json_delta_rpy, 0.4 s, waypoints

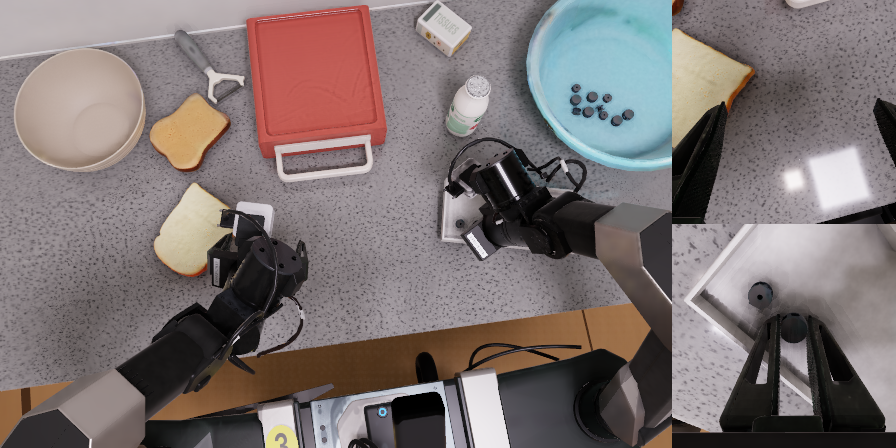R 284 -193 38, 22 13 -97, 51 -86 0, 15. L 280 126 144, 62 -16 -77, -25 -97 0, 94. Camera 109 54 987, 22 -3 -98, -15 -99 0

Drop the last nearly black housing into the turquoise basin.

{"right": {"position": {"x": 0.6, "y": 0.2, "z": 50.7}, "rotation": {"roll": 0.2, "pitch": -0.4, "yaw": 0.0}, "grip": 0.09}, "left": {"position": {"x": 0.0, "y": 0.0, "z": -0.3}, "grip": 1.00}}
